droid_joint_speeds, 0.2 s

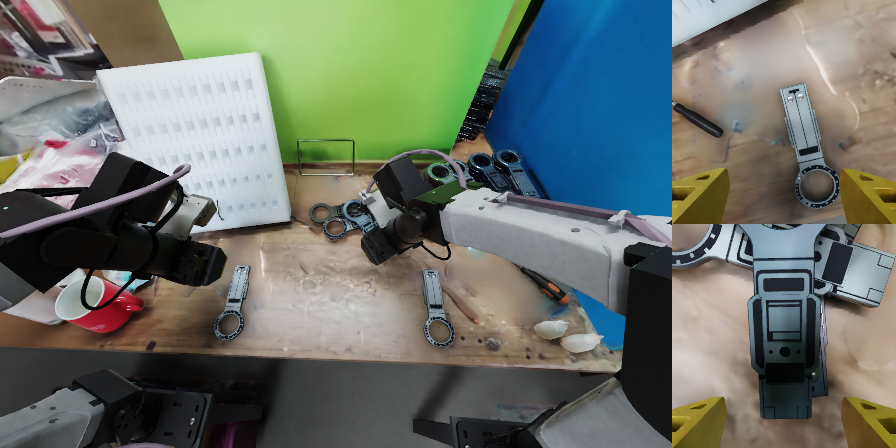R joints 32 105 66 -31 1 -6, 341 -95 54, 31 19 -93, 61 -79 4, 57. L joints -20 64 52 -57 -3 -7, 232 235 148, 35 -7 -93, -21 -98 0, 57. Camera 38 -25 587, 54 6 -84, 8 -100 -2

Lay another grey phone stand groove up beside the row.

[0.00, 0.20, 0.06, 0.03, 0.00, 0.03, 0.38, 0.00, 0.00, 0.00, 0.00, 0.00, 0.00, 0.39]
